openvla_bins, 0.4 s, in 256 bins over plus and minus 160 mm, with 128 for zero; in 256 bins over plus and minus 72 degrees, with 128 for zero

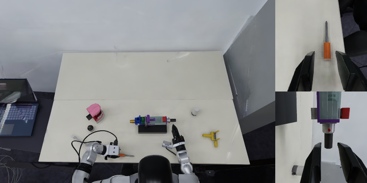R 199 198 1052, -23 -85 47, -10 -46 -88, 23. L -106 340 1047, 66 37 65, -8 90 -43, 31. Camera 1138, -1 -45 -89

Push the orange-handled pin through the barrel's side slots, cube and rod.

128 128 128 128 128 128 72 128 128 128 128 128 128 100
